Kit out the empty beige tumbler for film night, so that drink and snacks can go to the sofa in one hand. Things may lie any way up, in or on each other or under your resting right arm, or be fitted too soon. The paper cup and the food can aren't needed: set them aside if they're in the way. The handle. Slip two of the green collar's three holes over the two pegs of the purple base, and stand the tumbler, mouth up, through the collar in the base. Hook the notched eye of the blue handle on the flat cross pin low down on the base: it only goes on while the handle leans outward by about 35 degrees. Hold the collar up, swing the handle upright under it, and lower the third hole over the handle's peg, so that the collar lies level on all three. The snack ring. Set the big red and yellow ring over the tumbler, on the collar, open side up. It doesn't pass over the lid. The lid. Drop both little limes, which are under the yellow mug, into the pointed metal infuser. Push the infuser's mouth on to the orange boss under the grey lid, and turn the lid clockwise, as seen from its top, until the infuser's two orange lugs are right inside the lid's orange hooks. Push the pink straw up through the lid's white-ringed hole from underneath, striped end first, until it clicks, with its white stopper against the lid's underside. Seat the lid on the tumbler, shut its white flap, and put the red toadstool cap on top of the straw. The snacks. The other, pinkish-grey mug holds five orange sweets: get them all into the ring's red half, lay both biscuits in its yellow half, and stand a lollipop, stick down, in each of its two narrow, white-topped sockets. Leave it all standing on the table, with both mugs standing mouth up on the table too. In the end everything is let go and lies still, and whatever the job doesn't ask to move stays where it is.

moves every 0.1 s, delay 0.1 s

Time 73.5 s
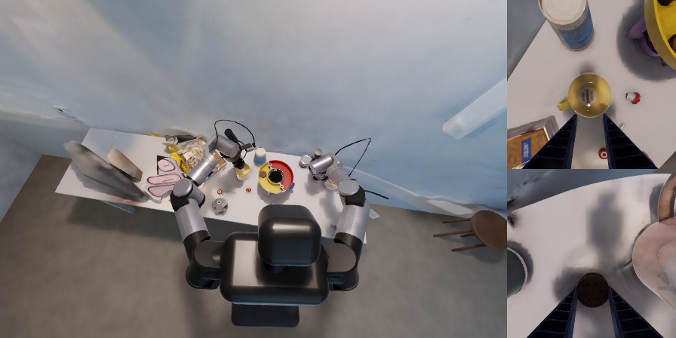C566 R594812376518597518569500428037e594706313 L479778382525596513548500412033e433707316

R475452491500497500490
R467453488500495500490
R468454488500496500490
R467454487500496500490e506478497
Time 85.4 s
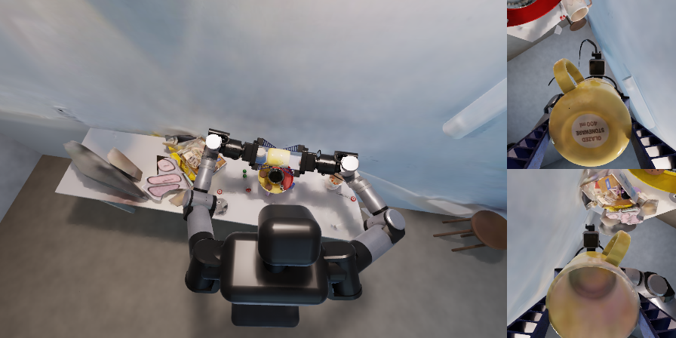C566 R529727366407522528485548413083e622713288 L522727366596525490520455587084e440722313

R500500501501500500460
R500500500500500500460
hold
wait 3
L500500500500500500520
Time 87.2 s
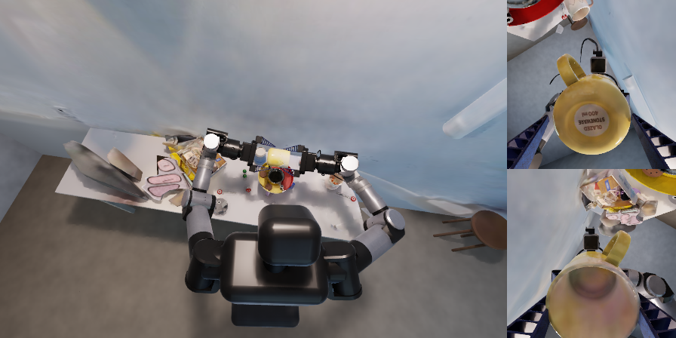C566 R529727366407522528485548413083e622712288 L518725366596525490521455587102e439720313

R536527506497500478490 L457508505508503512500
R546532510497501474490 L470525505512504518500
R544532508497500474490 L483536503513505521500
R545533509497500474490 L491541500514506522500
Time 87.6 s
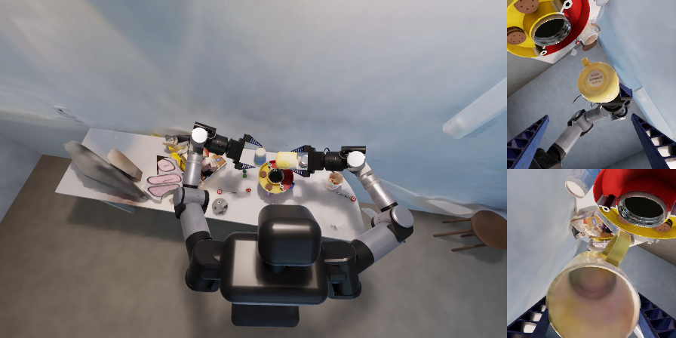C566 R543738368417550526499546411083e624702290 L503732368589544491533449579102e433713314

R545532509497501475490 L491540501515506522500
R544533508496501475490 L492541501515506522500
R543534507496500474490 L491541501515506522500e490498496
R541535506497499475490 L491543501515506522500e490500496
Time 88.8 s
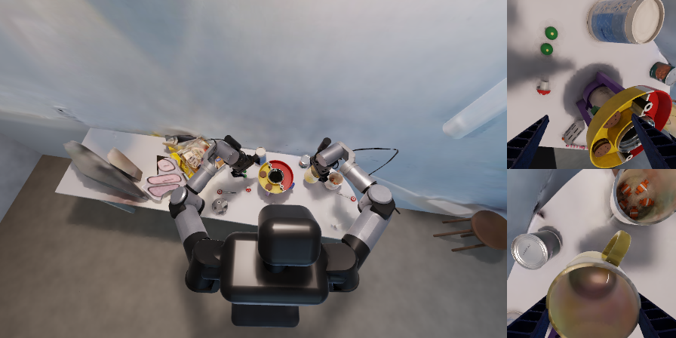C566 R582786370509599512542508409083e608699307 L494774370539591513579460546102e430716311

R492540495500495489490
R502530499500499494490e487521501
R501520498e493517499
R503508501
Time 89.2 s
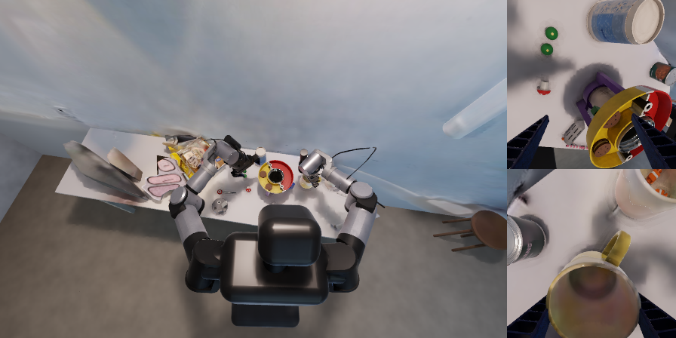C566 R578800368522597513548501412083e599706311 L494774371539591513579460546102e429716311

R502503500
hold
hold
hold
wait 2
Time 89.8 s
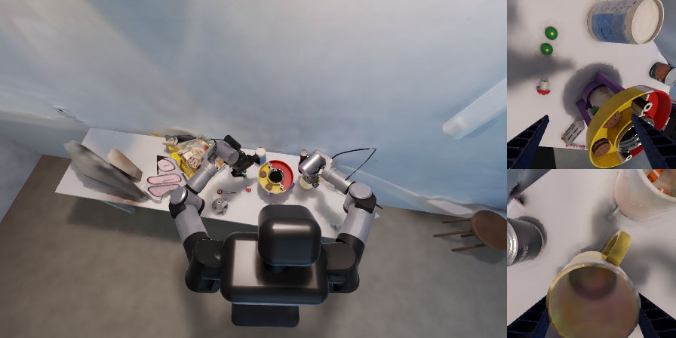C566 R578801368522597512548501412083e599708311 L494773371539591513579460546102e429716311

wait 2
R500502500
R500504500
R500504500
R500503499
R500503498
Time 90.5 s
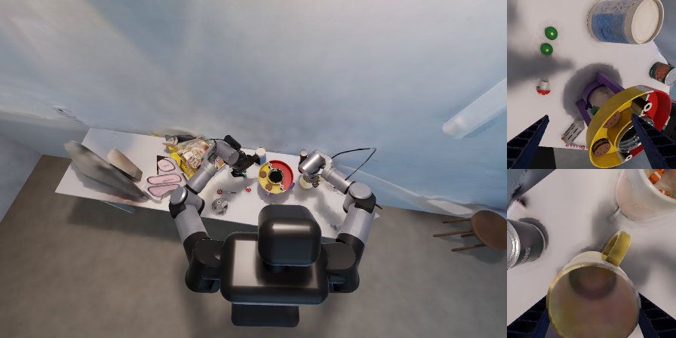C566 R578801369522597513547501412083e598708311 L494773371539591513579460546102e429716311

R500503498
R500503498
R500503498
R500503498
R500503498
R500503498500499500521 L494508502503507508460
R500503498500499500521 L487515504507514515460
R500503498499500500518 L485529504508517518460
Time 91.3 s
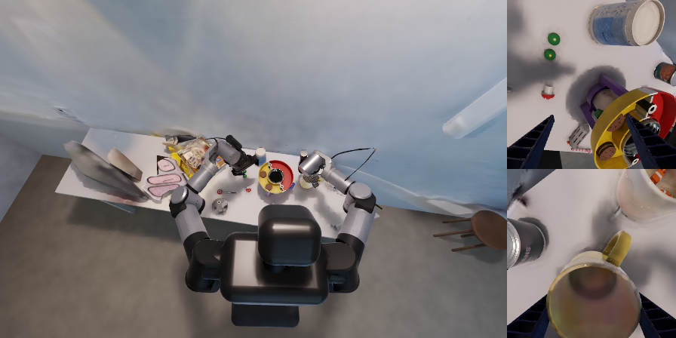C566 R578802369522597513548501412092e598708311 L492775372534593514584464539079e431715312

L485540504507517518476
R496482497 L485546503507516518489
R492464495 L484545504508516518500
R491461486503502506500 L486548504506515517500
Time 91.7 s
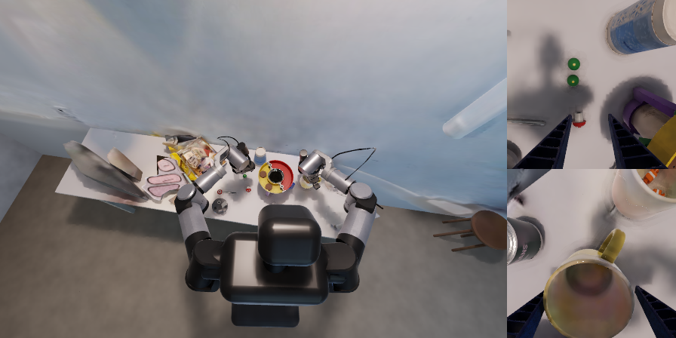C566 R578798367523597512548500412102e601706310 L486790374513597520598484514046e436717313

R492469473506505511500 L488551504505514515500
R497484457508508517500 L492531502503508509500
R496496447510509522500 L495511498500502503500
R495506441510507521500e553493432
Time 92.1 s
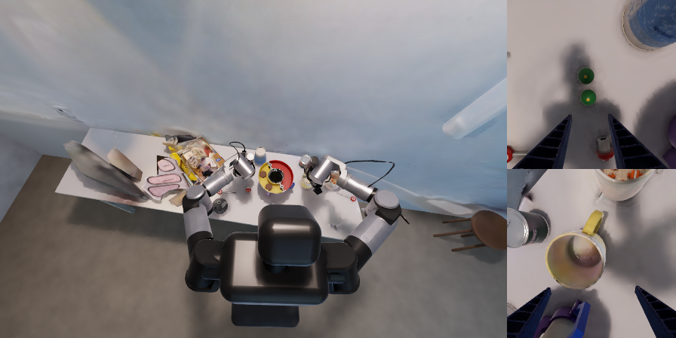C566 R575787356506597522536519409102e617699298 L482805376501597525600500498046e441721313

R488511442510504520500e539493435
R477519447509498516500
R474526452509494512500
R464528460509486510500
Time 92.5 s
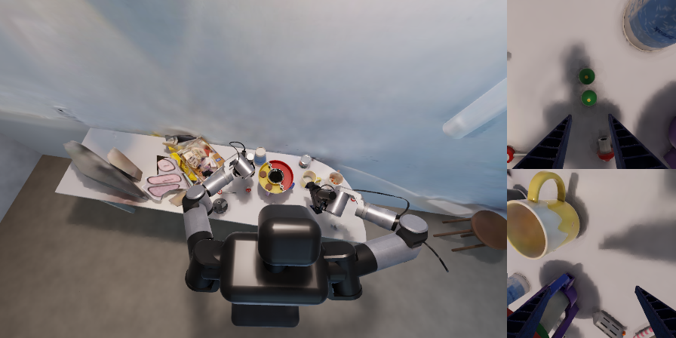C566 R569792337482590539526542413102e632698276 L482805376501597525600500498046e441721313

R463530465508481507500
R460522478508478507500
R464517486507476505500
R467511496508475504500
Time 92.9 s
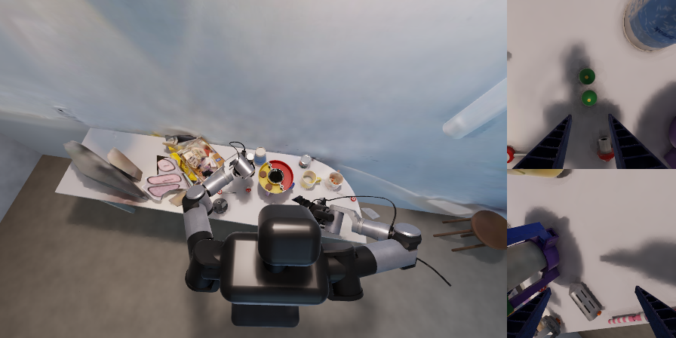C566 R553801325460582542544557430102e632706271 L482805376500597525600500498046e441721313

R468509499507474504500
R470508502507474503500
R470507503508474503500e478492546
R470507502508474503500e468484556
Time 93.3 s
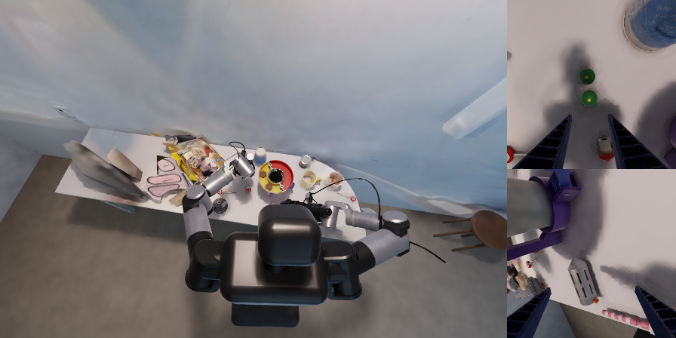C566 R539804325441574531562567458102e626706284 L482805376500597525600500498046e441721313

R471508502507474502500
R486506501505484500500
R500503503502496499500
R504502500e497496504
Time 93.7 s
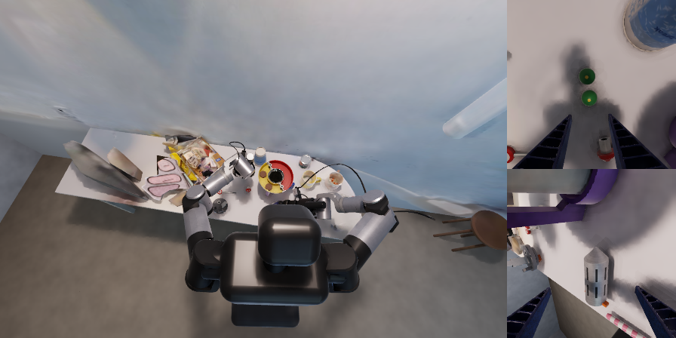C566 R529806325431570520568572482102e615702301 L482805376500597525600500498046e441721313

Re496496505
hold
hold
hold
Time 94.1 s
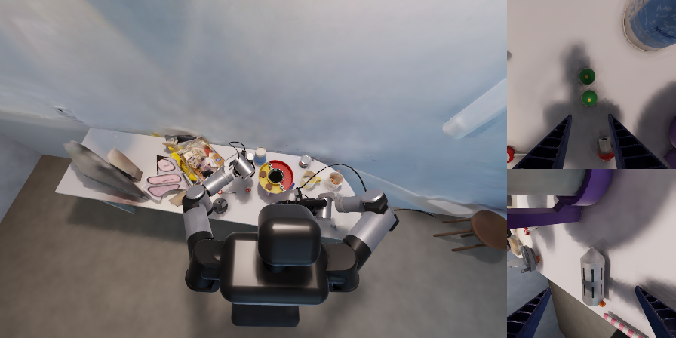C566 R530806325432570520568571482102e614701301 L482805376500597525600500498046e441721313

hold
R496500501499499499460
R492500502499499499460
R489502504499500499466
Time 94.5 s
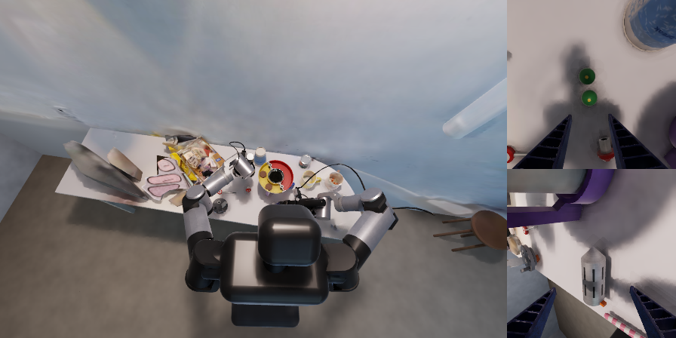C566 R529806325432571519568571482080e613701303 L482805376500597525600500498046e441721313

R487506505499500499486
R486510504499500500495
R488512504
R494508502
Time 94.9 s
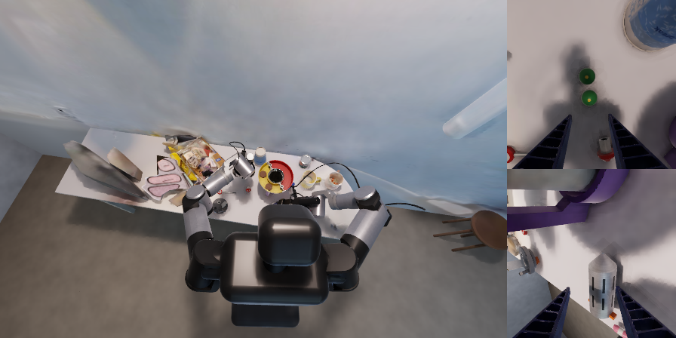C566 R523809327432571517569570481056e609703305 L482805376500597525600500498046e441721313

R499503501
R501501501
hold
hold
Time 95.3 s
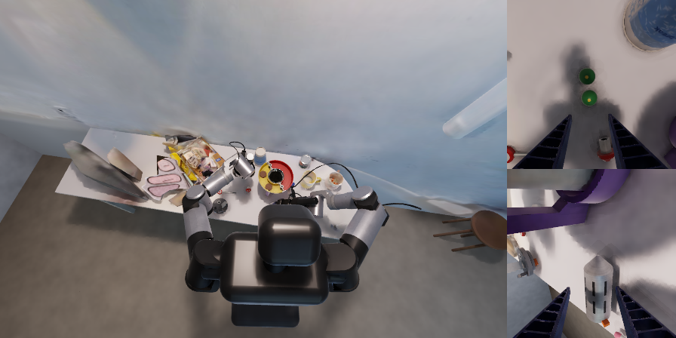C566 R522810327432571518569570481056e608705306 L482805376500597525600500498046e441721313

hold
hold
hold
hold
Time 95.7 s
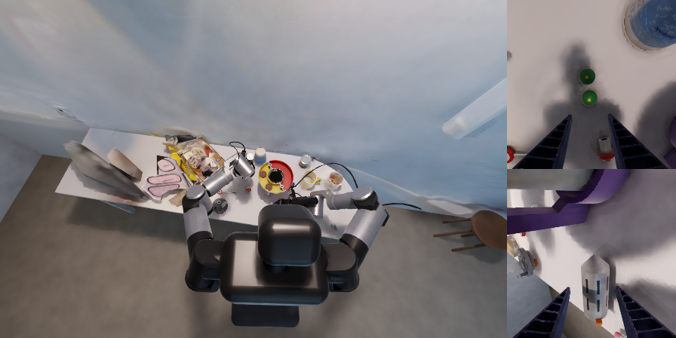C566 R522810327432571518569570481056e608705306 L482805376500597525600500498046e441721313

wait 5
L500513503
L499525507
L499528506
L498525506
L499514503
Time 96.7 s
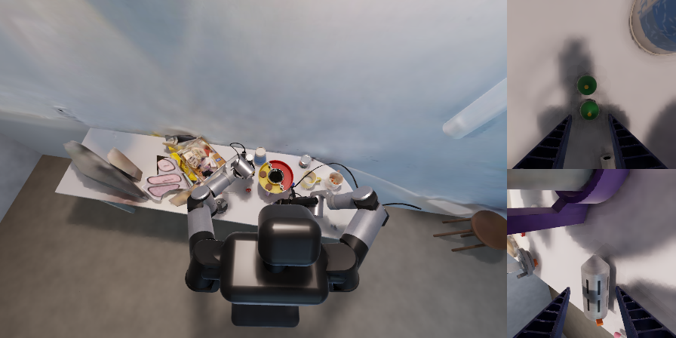C566 R522810327432571518569570481056e608705306 L482814378501597525600500498046e446724313

L499504501
hold
hold
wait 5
R500500500500500500460 L500500500501500500460
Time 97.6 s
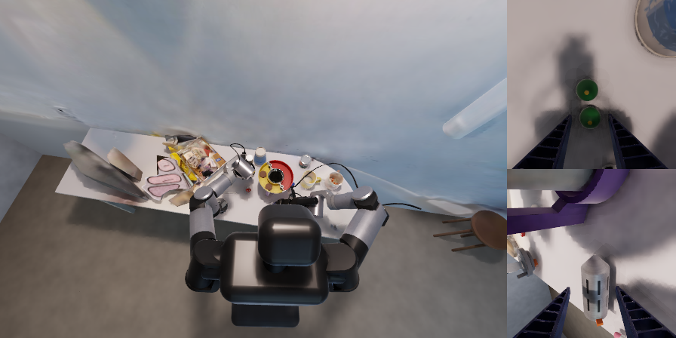C566 R522810327432571518569570481056e608705306 L482816379500597525600500498046e448725313

R500500500500500500460 L500500500501500500460
R500500500500500500460 L500501499500500499468
R500500500500500500476 L500501499499500500477
R503502499500500499490 L500501498499499500477
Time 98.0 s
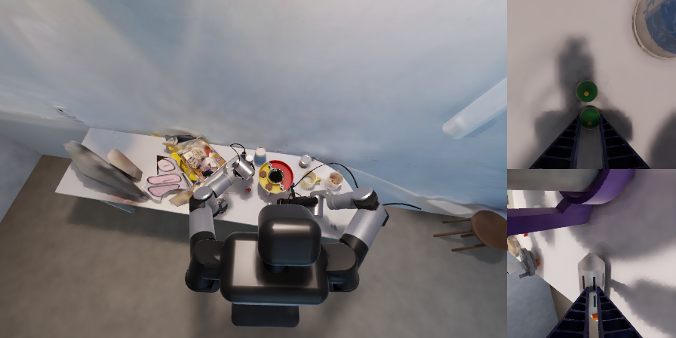C566 R522810327432571518568570481005e608705306 L482816379501596526600500498024e447725313

L500501498499499500477
L500501498
L500501498
L500501498
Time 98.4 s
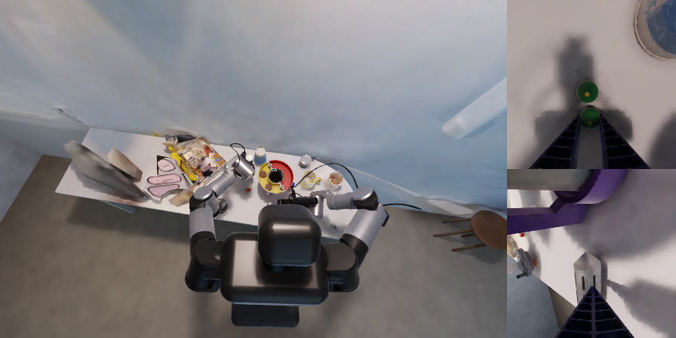C566 R522811327432572518569570481000e608705305 L482816379500597526600500499024e447724313

L500501498
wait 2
L501482499
L501463499
R499481500 L506450494504508497490
R499462500499501501500 L510449482506515494490
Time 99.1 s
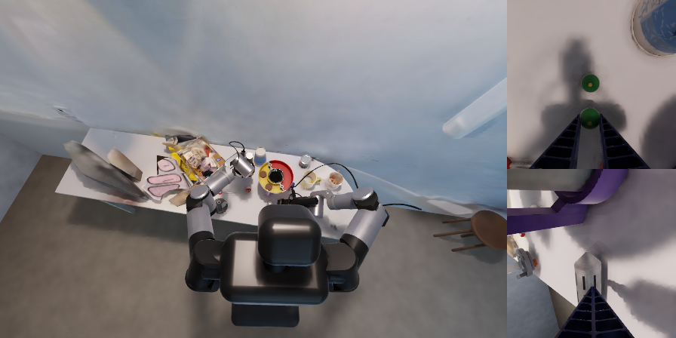C566 R523809327433572518569570481000e608704306 L481807378501597525600500498024e442721313

R490467496490507505500 L511453472506518493490
R483483489482513508500 L514453470507519493490
R482495485479514509500e492504506 L515453469507520493490e464491483
R483499486478515510500 L515453469506521493490e469491483
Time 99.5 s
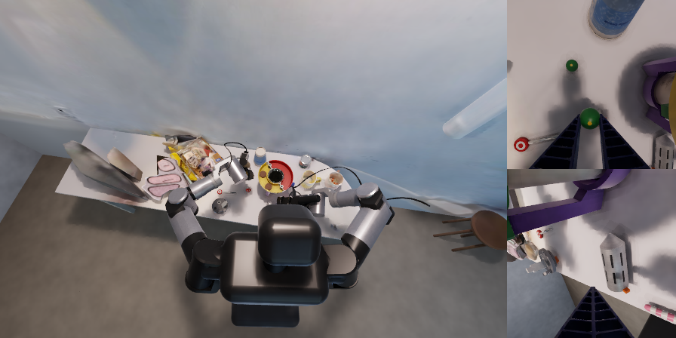C566 R518799324429568515559570459000e609698307 L485787367516594531596492473024e424716308

R487500487479514510500 L521456470506522495490
R491498489478513511500 L526459471507523496490
R496493490478511513500 L536464472507525498490
R501490492479510514500 L540468475507525500490
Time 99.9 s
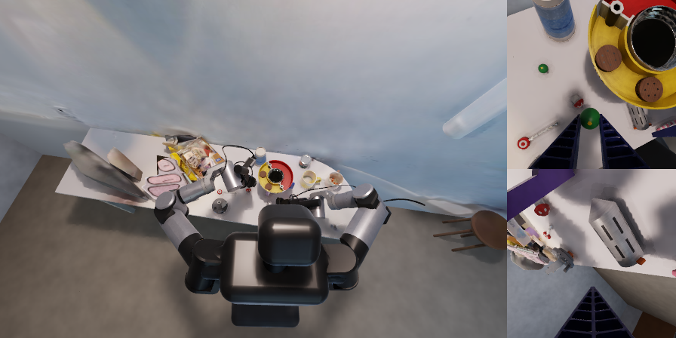C566 R513797320421561510539561431000e608701307 L493773355531590530584489447024e416712305

R508486496479509515500 L544473473505525502490
R513485497479507516500 L543478472504524504490
R519482500480504517500 L543482468502522506490
R523481500480502517500 L541484465501520507490e544495523
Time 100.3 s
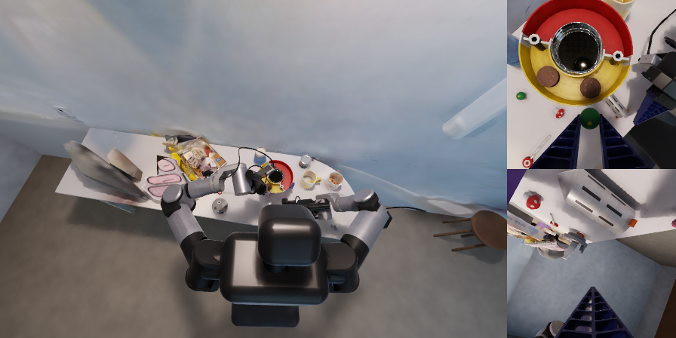C566 R516789317408540502515539409000e610707303 L512761342538590522557496418024e426708312

R528480503479499517500 L539488463499518508490e549493521
R532478503479497518500 L537490461498516509490
R535479505481497517500e493531489 L536491461498515510490
R535479504481496517500e495541477 L536492460498515510490
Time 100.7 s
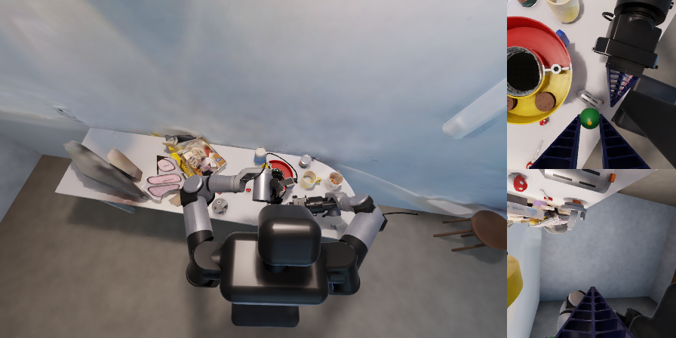C566 R527779317401512491510512401000e609715300 L527757326530595511534499406024e445705320

R520489505489498510500 L521495478499509506490e534481506
R506499506498502502500 L506498495500502502490e509487502
L499500504
hold
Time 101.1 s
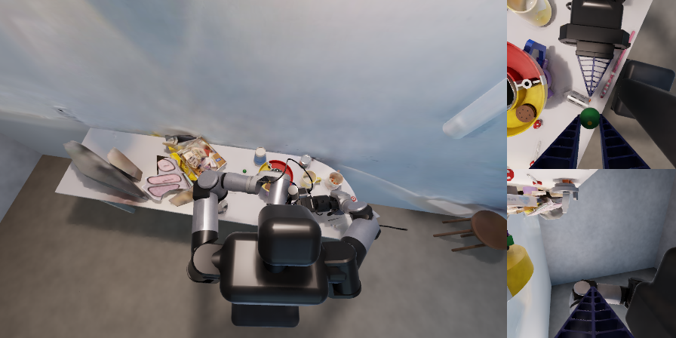C566 R534775318401499488512500401000e608725295 L534755318524597506524500403024e458700322

hold
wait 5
R502496499517504503540 L481499507501498499490
R504492498533508505540 L461498513502496498490
R506491496537509505540 L451498514502494498490
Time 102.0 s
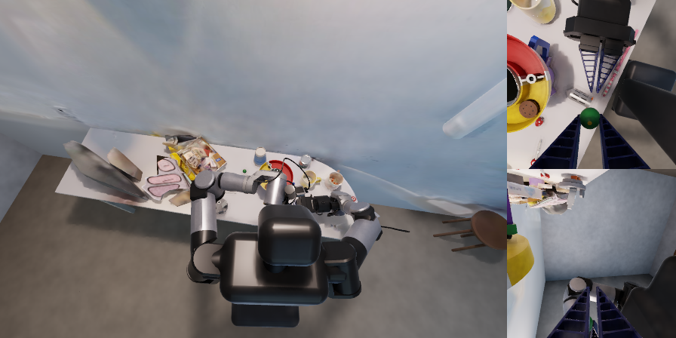C566 R534774318400499492507519402020e611724293 L529755320525597508527501404024e452699322

R505490496537509505522 L453498512502495497490e445492488
R504490497537509503509e519498477 L453498512502495497490e445490483
R504490497537509502500e519498475 L452499512502495498490
R505489499538511500500 L453499511502495498490
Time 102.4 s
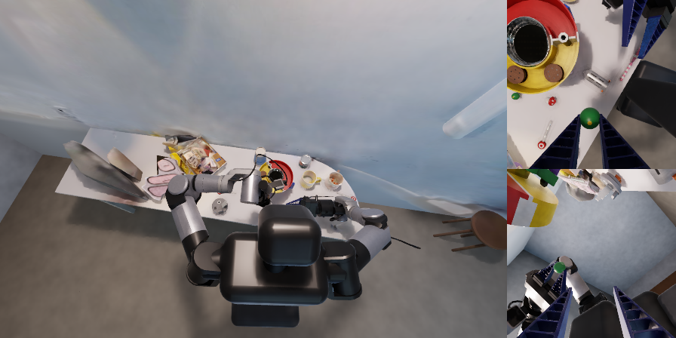C566 R537770316400495503494569428051e619721285 L509754327527595514535503406024e429697316

R504491498537512497500 L453499513502494498490
R503492496536511495500 L453498513502494498490
R502492496536510494500 L452499513501494498490
R502493497536509491500 L452499513501494498490
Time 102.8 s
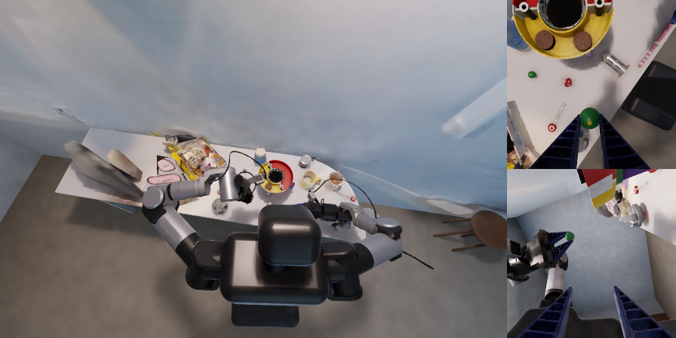C566 R538767316402496517492597478051e626717275 L489753333529594519543505410024e410694304

R502495498535509488500 L452499513502494497490
R501496498535509486500 L472499508501496498490e482496475
R500497498534508485500 L491501501e496504494
R498499499533505482500
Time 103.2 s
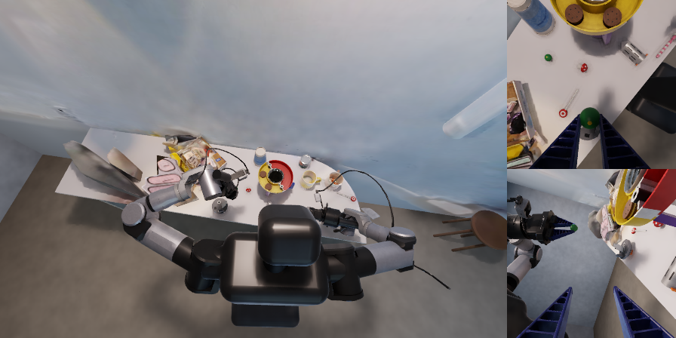C566 R539766316404503529512594532051e632710266 L475753337530593523549505413024e399690291

R498501500532504479500
R497502500531502478500
R495504499529500477500
R494507501528497475500
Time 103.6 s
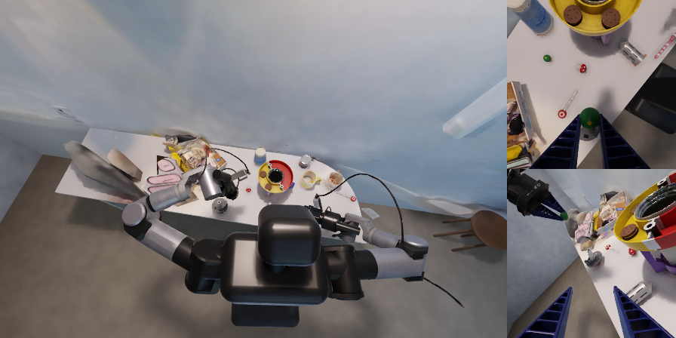C566 R539767316408515537537565566051e635704259 L475753337531593522549505413024e399691291

R493508502527494473500
R492509503526492472500
R491510502525491472500
R490512503523488472500
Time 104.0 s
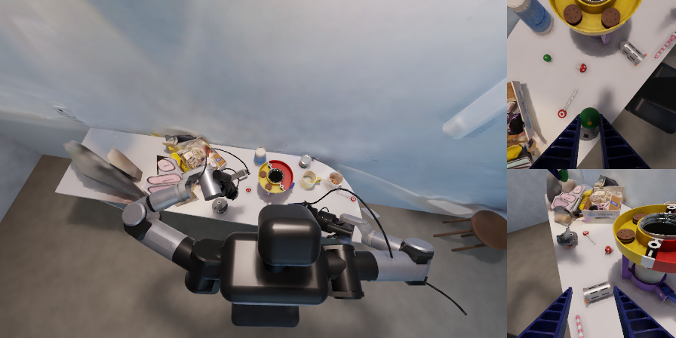C566 R536773317417538541547508588051e635701258 L475753337530593522549505413024e399691291

R488513504521485471500
R489515504520483470500
R488516503519482470500
R486518502516479471500
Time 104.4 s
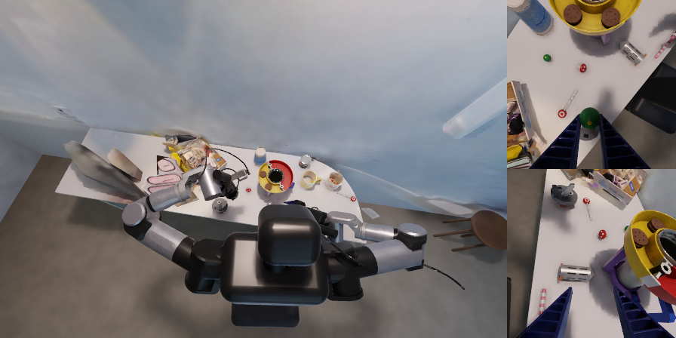C566 R533780320431560540520463591051e633700271 L475753337530593522549505413024e399691291

R486519503514477471500
R487519506513476471500
R487520505513476471500
R488521507512475470500
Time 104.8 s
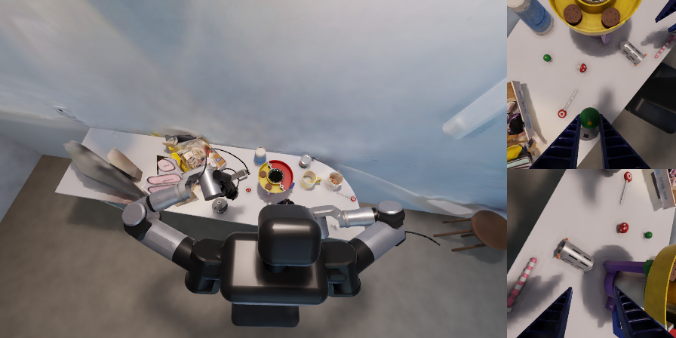C566 R528788322449579534471447579051e621703293 L475753337530593522549505413024e399691291

R487523506509474470500
R487522510508473471500e442505539
R488524510506473471500e441506530
R487524510505474472500
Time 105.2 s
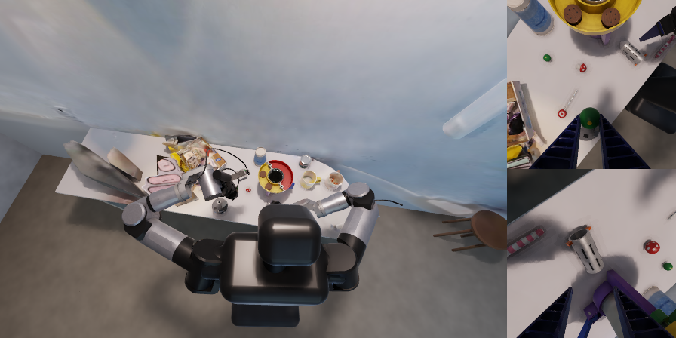C566 R523797324474592530423462551051e598706311 L475753337530593522549505413024e399691291

R487523511506473472500
R493513507504485483500
R498504504502497495500e490505500
R502501501e503505498
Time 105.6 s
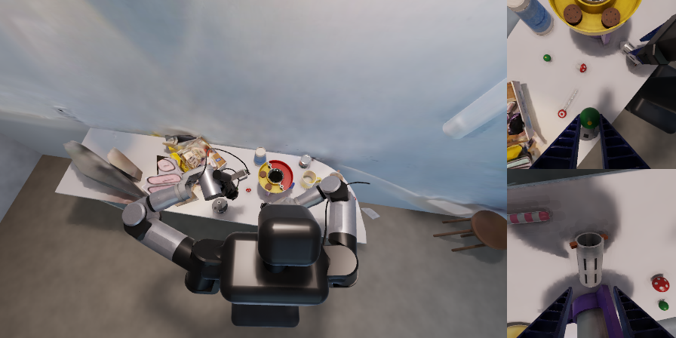C566 R519804327493595531404485525051e578706318 L475753337530593522549505413024e399691291

hold
hold
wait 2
R500513504
R500526508
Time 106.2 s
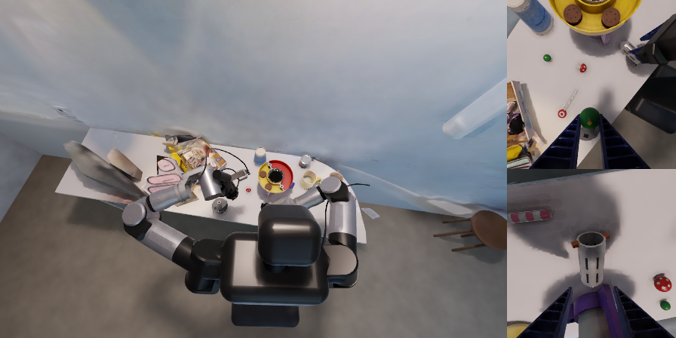C566 R519805327494595531404486525051e578708317 L475753337530593522549505413024e399691291

R500529508
R500525507
R499514504e501513495
R500505500e502508496
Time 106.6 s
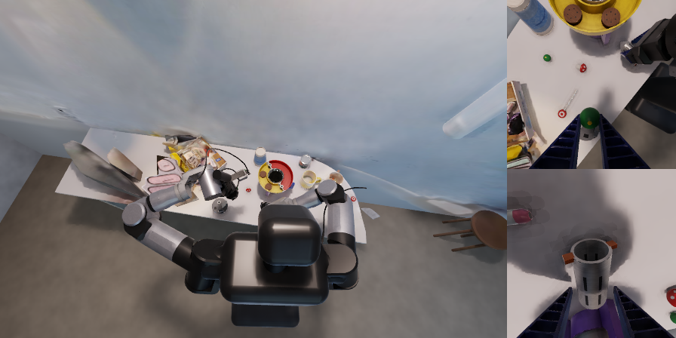C566 R519814330494595531404486525051e577713316 L475753337530593522549505413024e399691291

hold
hold
hold
hold
R500500500499500500460 L511482503499503501490
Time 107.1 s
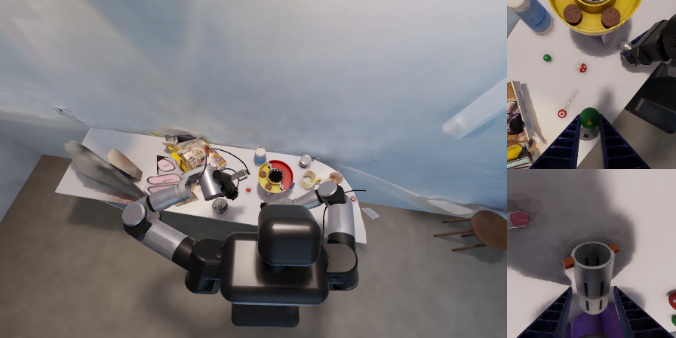C566 R519815330494595531404486525051e577715315 L475753337530593522549505413024e400691292

R500500500499500500460 L522464505498506502490
R500500501500500500461 L530455510499507502490
R500500501500500500466 L530457510499507503490
R500500501500500500466 L535463510497508503490
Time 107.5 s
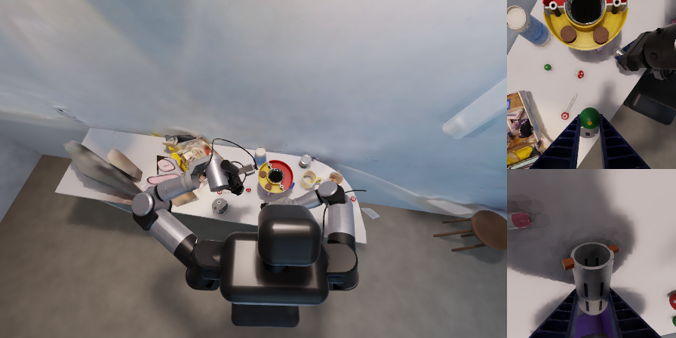C566 R519815330494595530404486525035e578715315 L482742338529594518542504410024e407689301

R500500501500500500466 L539467510497509503490
R500482500 L544477511496510504490
R500463500 L547485512496511504490e554477524
R495460499495506508490 L528493507497506502490e529478510
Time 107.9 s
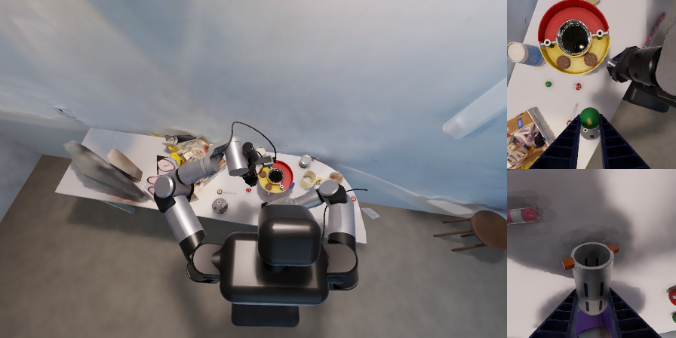C566 R520811330495595530404487526035e580712316 L500729342525596509527501404024e427684316

R494467496489511515490 L507496504
R496474496486514518490
R494478494486514519490
R495480494486514519490 Le498487497
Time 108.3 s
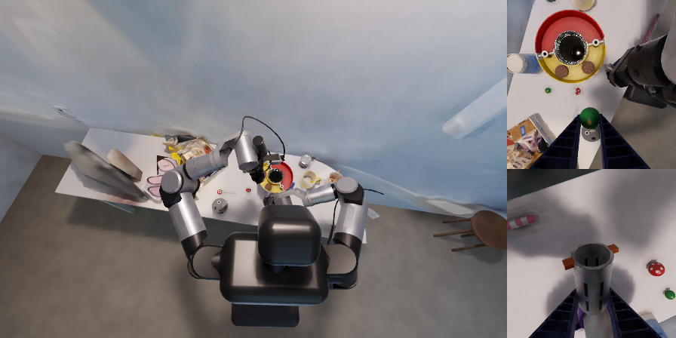C566 R518799329482597519412475541035e590705315 L504728344524597506524500403024e433679318

R495479495486514519490 Le497485496
R496477497486515518490
R495475497486515518490
R495473499487515519490
